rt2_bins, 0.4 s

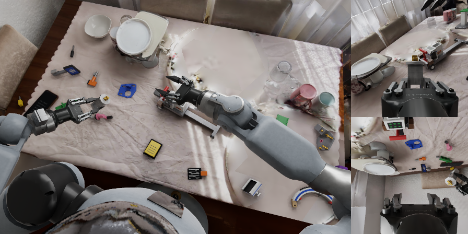R 429 210 286, 13 92 -38, -99 15 2, 59. L 281 415 195, 79 -38 -47, -55 -78 -29, 34. Camera 100 -12 1011, 31 16 -94, 46 -89 0

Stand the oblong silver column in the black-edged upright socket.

0 119 132 127 149 146 121 110 153 105 139 119 107 137 255
